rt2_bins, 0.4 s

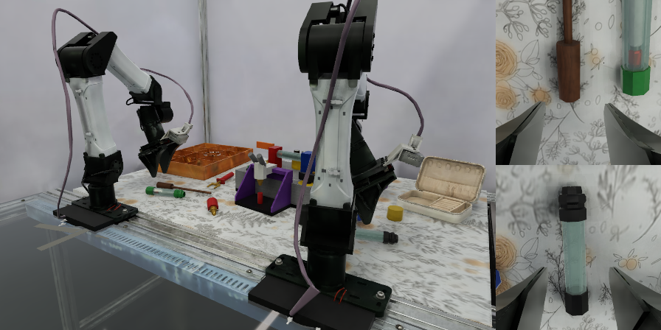R 218 -319 65, 9 -52 -85, -97 -24 4, 50. L 217 323 61, 4 -39 -92, -99 -14 2, 48. Camera -482 -471 350, 81 53 -26, 55 -84 -1

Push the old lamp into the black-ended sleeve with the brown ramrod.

0 123 130 124 123 129 132 120 128 127 128 128 127 128 128
